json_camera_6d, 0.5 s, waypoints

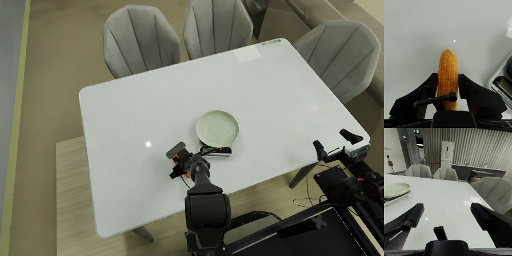R 529 39 861, -34 -72 61, 93 -36 9, 98. L -43 153 945, -30 15 94, 77 -54 33, 37. Camera 925, 0 -51 -86
{"right": {"position": [0.529, 0.039, 0.861], "rotation": [-0.151, -0.599, -0.786, 0.929, -0.357, 0.094], "gripper": 0.098}, "left": {"position": [-0.043, 0.153, 0.945], "rotation": [-0.561, -0.827, -0.043, 0.773, -0.541, 0.331], "gripper": 0.037}}

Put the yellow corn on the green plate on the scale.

{"right": {"position": [0.529, 0.039, 0.861], "rotation": [-0.151, -0.598, -0.787, 0.929, -0.358, 0.093], "gripper": 0.098}, "left": {"position": [0.018, 0.062, 0.903], "rotation": [-0.500, -0.866, -0.015, 0.821, -0.480, 0.308], "gripper": 0.027}}
